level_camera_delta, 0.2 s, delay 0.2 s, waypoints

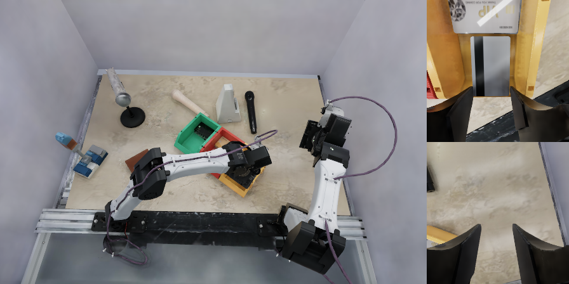R 362 767 422, 20 69 70, 96 1 -28, 49. L 105 881 325, 21 93 29, 79 1 -61, 53. Camera 950, 1 88 48, 100 -1 0

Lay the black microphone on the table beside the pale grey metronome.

R503497500500501499499 L495521503497499503482
